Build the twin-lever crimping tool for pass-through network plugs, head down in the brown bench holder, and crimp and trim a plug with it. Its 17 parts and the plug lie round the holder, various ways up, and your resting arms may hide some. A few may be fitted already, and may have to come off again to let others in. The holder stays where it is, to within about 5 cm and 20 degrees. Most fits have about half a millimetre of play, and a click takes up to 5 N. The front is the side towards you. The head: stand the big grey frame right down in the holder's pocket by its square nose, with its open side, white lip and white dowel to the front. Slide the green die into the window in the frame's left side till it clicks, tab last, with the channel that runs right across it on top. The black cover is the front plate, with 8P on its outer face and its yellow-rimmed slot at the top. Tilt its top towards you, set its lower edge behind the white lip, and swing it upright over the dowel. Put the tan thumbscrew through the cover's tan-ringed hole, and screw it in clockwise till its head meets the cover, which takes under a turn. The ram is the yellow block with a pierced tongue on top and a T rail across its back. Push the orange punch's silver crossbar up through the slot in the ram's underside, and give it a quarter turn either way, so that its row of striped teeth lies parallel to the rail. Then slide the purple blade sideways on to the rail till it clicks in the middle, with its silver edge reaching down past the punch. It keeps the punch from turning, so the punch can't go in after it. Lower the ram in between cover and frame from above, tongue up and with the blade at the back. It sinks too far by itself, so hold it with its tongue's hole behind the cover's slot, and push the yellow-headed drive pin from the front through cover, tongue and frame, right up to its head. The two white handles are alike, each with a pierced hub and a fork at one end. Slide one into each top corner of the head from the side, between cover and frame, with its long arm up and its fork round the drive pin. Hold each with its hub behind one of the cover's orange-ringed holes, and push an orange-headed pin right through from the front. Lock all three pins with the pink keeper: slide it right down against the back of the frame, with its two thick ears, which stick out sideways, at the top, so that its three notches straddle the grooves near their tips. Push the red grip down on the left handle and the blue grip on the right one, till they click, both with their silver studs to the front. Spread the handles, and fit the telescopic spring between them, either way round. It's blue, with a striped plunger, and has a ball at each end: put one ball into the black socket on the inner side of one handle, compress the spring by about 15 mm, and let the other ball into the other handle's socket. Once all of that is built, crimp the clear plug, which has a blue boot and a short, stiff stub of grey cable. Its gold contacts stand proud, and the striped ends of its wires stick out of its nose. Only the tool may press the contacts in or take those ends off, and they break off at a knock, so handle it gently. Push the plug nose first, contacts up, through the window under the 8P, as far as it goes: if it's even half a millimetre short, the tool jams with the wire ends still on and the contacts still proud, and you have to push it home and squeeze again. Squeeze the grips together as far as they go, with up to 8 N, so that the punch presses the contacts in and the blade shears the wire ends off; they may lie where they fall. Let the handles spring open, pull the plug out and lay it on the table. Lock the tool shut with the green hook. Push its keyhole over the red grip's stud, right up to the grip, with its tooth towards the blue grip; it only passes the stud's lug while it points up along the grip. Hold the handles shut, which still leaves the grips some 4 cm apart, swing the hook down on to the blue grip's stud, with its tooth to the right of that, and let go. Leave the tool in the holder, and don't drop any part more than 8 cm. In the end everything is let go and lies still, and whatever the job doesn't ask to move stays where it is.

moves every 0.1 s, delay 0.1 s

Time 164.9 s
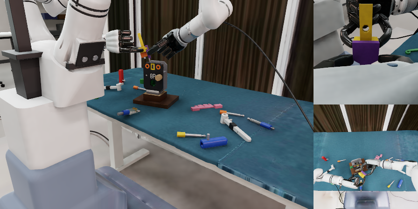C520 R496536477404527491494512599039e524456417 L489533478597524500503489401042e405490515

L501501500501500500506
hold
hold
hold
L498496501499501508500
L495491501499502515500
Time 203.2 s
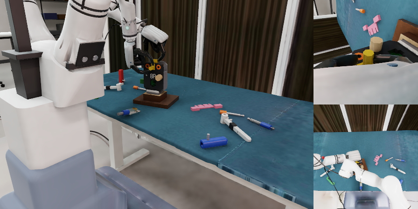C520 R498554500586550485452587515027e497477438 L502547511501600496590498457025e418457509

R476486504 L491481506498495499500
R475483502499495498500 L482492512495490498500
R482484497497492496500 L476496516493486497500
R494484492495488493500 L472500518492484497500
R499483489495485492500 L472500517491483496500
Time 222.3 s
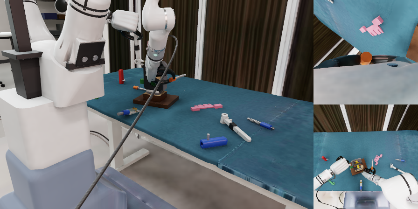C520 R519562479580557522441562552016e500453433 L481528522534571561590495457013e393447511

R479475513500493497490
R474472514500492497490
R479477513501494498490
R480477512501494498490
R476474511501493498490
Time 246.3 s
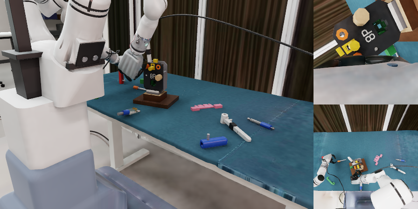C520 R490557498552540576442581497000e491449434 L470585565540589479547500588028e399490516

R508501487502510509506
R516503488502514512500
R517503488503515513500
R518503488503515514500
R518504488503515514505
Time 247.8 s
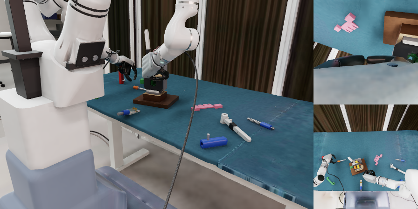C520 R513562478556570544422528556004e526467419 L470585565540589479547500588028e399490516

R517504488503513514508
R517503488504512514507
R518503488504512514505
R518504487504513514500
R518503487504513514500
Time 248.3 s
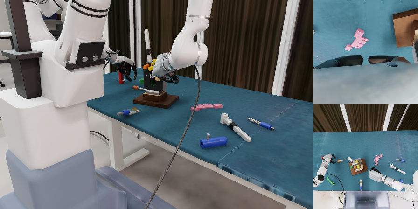C520 R522565472546581537433505574009e533475409 L470585565540589479547500588028e399490516

R518504487504513514500
R518504488505513513509
R518504487505513514509
R518504487504513514506
R519504487504512513500
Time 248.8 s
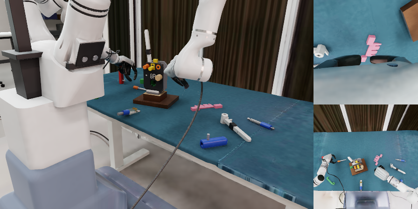C520 R531567465532588534453484587014e537483399 L470585565540589479547500588029e399490516

R518504487504512513500
R519504487504513513500
R518504487505513514509e503512477
R519505487505513513509e502512477
R518505486504513513506
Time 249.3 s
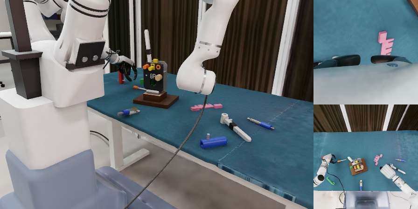C520 R540569459517592535479469593018e539489390 L470585565540589479547500588029e399490516

R518505486504514513500
R519505486504514513500
R518505486504513513500
R518505487504513513509
R518505486504514513509
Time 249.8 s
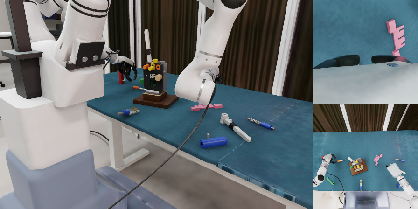C520 R548572452503592540510460591020e539493382 L470585565540589479547500588029e399490516

R518506486504514513506
R517507486504514513500
R516507486504513513507
R516507485504513513507
R517507485503514513506
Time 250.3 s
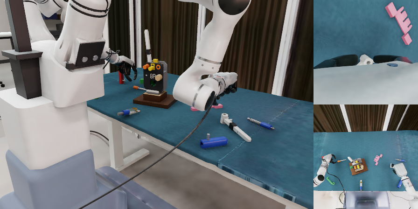C520 R556575445491588547540460582026e539495376 L470585565540589479547500588029e399490516

R517507485503514513500
R515507486503514513500
R515508485503513513500
R514508485504513513500
R515508484503513513500
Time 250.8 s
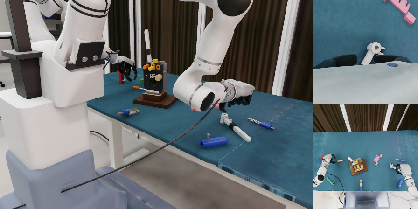C520 R563579439482581556567468567027e538495371 L470585565540589479547500588029e399490516

R514509485503513514500
R513509486503513513500
R511510485503513514500
R510509486503512513500
R507505491501508508500
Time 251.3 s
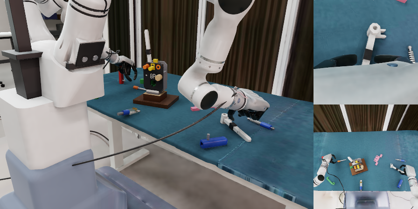C520 R569583432477572566586484548027e538494368 L470585565540589479547500588029e399490516

R505504493501506506500
R505504493502506507500e499499492
R504504493502505506500e499500492
R505503494502505505500
R504504495501505504500
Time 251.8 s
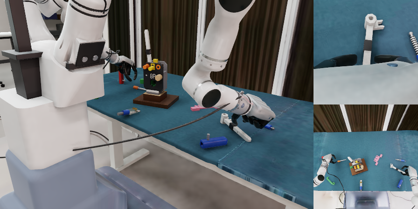C520 R571586428476567570592494538027e538493365 L470585565540589479547500588029e399490516

R504504494501505505500
R504504494502504505500
R504503494501504504500
R503501497
hold
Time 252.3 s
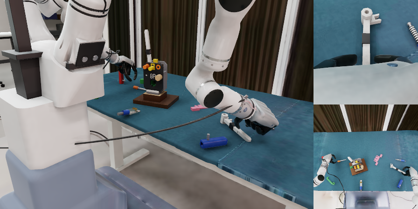C520 R573588426476563573595500531027e538493364 L470585565540589479547500588029e399491516

hold
hold
R498505507 L503509498
R496510513 L506515496
R494512516 L508517494
R496509513 L507513496
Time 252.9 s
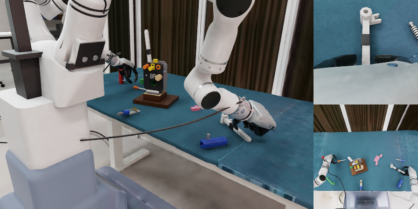C520 R572590429476563573595501530027e538495366 L471589564540589479547500588029e400494515

R497505507 L505507497
R498504506 L504506498
R499505506 L504506499
R498504505 L503505498
R498504505 L503504498
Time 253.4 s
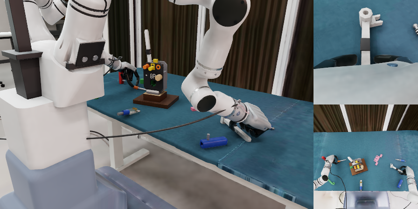C520 R571593432476563574595501530027e537499369 L473593563540589479547500588029e402498513

R499504505 L504505499
R498505506 L504506498
R498504504500499500483 L503505498500500500484
R499502502500499500483 L502504499500500500484
R500501501501500500478 L501502500500500500476
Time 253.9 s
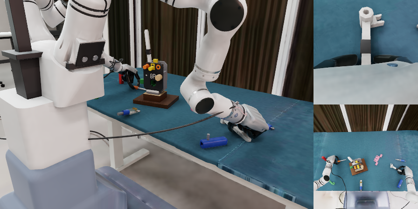C520 R570595434476563574595501531021e536500370 L474596562540589479547500588023e404500512

R499501501500500500487 L501500500500500500485
R499501500500500500491 L501499500500500500489
R499501500500500500491 L500500500500500500489
R499501500500500500491 L500500500500500500489
hold
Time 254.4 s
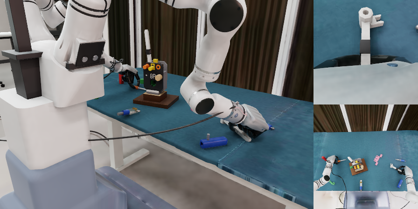C520 R570595434476563574595500531014e536500370 L474596562540589479547500588015e404500512

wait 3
R499487500 L499486499
R499473500 L499472499500500499490
R503468503501499497491 L496469495496497495490
R503472506501497494491 L492474488491494492490
R495480512500492491491 L491484482487492491490
R492482516500489487491 L492489483486492491490
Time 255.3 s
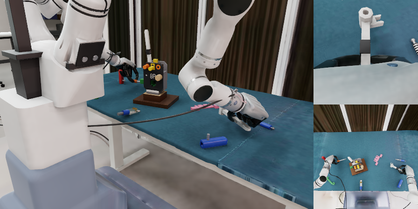C520 R568585435476565572594497535014e538494369 L473585557548584473542505590015e398491515

R490483518500488485491 L493492481485492491490
R487484519501487485491 L493492480485491491490
R487483520501487485491 L494492480485491490490
R488483519500487485491 L495492480485491490490
R489483519501487485491 L495493480486492491490
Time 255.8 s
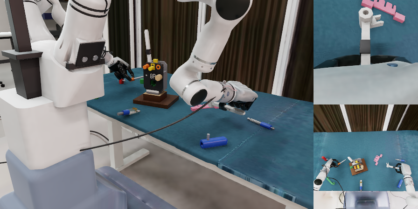C520 R563578443478572566580475555014e538496372 L470581547566565462530523592015e388488516

R489483519501487484491 L497493479485492492490
R488484519500487484491 L497493478485491492490
R487483519501487485491 L498492478485491492490
R488483519501487485491 L498493478484491492490
R488483519500487485491 L499493478484491492490
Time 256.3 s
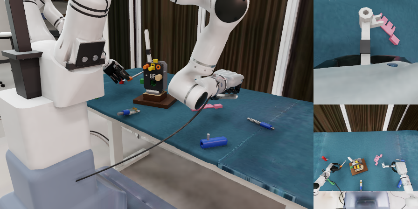C520 R556571452483577561556456571014e538498376 L469578536580543459521544587015e380488515

R488483519500487485491 L500493476484491493490
R488483519501487485491 L501493475484490493490
R488482519501487485491 L501493476485490494490
R487483519500487485491 L501495475484491494490
R488483519500487484491 L502495473484491495490
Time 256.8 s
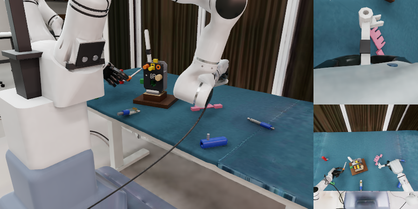C520 R550564461491582557525446581014e538496381 L470574524591521465514565575015e375489513

R489482518501487484491e502492507 L502495473483491495490
R488482519501487485491e502491507 L503495472483491495490
R489482518500487485491 L502496472483490496490
R489482519500486485491 L502496470483490497490
R489483518500487485491 L502496471483491497490
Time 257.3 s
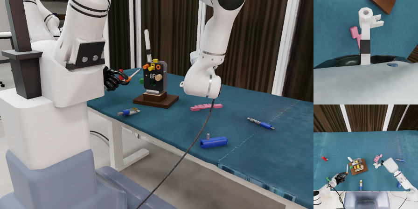C520 R544557469500583556491445583014e539492386 L471572510597504477509584554015e372492512

R488483518500487484491 L502497471483491497490
R487483519500487485491 L502498470483490497490
R488482519500487484491 L502499468483490498490
R488483518500486484491 L503501468483491498490
R489484517501487486491 L510499468485493499490
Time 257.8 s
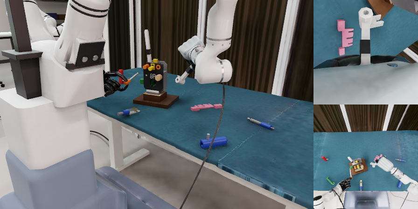C520 R537550478510582556458453577014e539485393 L472571495600496495506596528015e371498509

R490485516501489487491 L516498467487494501490
R493488512500492490491 L516496473491496501490
R494488511500492491491 L518492475493497501490
R493488512500491490491 L522489477494497501490
R491487513500491490491 L526486473494498500490
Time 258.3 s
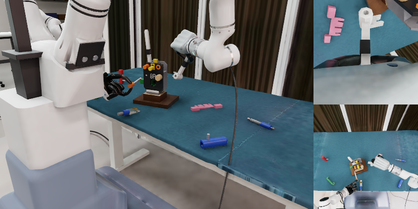C520 R533545484516580558437464568014e538478399 L479569482600498506502599510015e380506508

R491487514500491489491 L526482478495498501490
R491486514501490488491 L525477482495498501490
R492487512501491490491 L521478487497499500490
R492488512500492490491 L516482497
R493489512500492491491 L512484505
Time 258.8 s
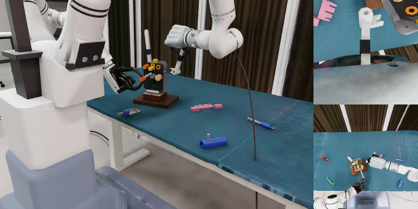C520 R529540490521577560421477557014e536472405 L490560473600500510500600502015e396508508

R494488511501493492491 L510486511
R495491508501494493491 L507490509
R495492507500495494491 L504494505
R496492507500495495491 L501498502
R496492507500495495491
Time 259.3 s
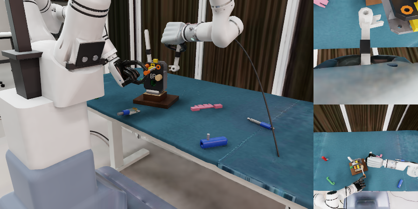C520 R526537494524575562413487548014e533468408 L494555476600499510500600502015e399504511

R496492506501496495491
R495492506501496495491
R496493506500496495491
R497494505500497496491
R499495503
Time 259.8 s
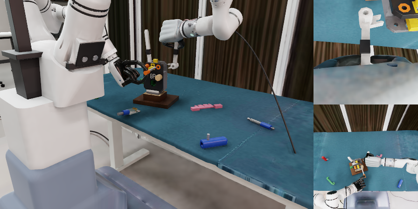C520 R524534497526573564410495542014e532466411 L494555476600499510500600502015e399504511

R500496501
R500497501
R500497501
R500497501
R500498501
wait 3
R494500503
R488502506501500501491
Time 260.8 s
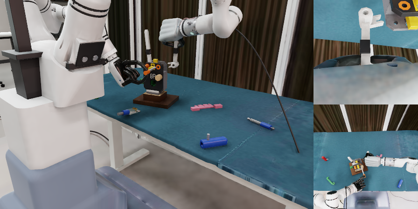C520 R524533498526572564409496542014e531465411 L494555476600499510500600502015e399504511

R488502508
R490503507
R493502509
R495503511
R494503510
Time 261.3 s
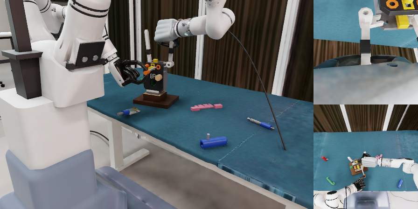C520 R519534502526572565409495541014e530465413 L494555476600499510500600502015e399504511

R491503507
R492502504
R493502503
R492503502
R491503502
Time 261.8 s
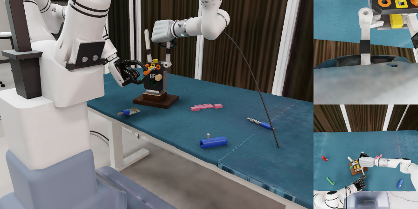C520 R516535504526572565409495542014e529466415 L494555476600499510500600502015e399504511

R492502502
R495502502
R497502501
R498502500
hold
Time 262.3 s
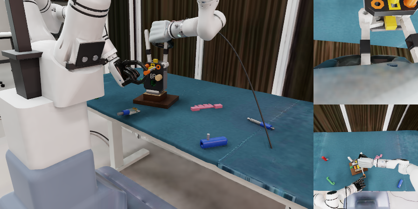C520 R514535505526572565409495542014e528466416 L494555476600499510500600502015e399504511

hold
R496502501 L502500503499500500490
R493503502502500501491 L503500505498501501490
R493502502 L503499506
R494503502 L503498506
R494502503 L504498504498500500490
R493502503 L504498504
